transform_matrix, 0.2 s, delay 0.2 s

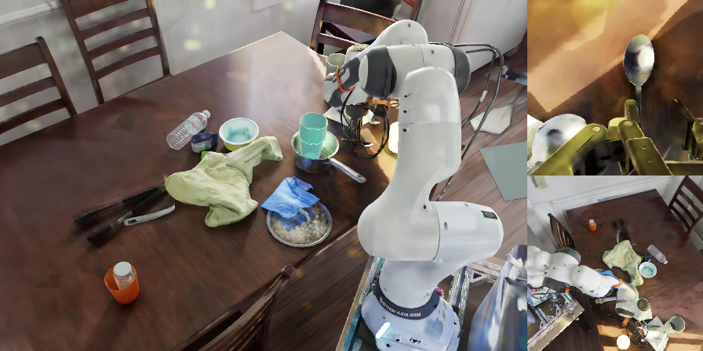R 273 -608 26, -14 0 -99, -8 100 1, 32. Camera 63 586 1060, 29 -63 -72, -90 -43 1
matrix: -0.987 -0.084 -0.135 0.273 -0.085 0.996 0.003 -0.608 0.135 0.015 -0.991 0.026; gripper: 0.032

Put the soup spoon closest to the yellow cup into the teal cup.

matrix: -0.987 -0.077 -0.138 0.276 -0.077 0.997 -0.004 -0.617 0.138 0.007 -0.990 0.005
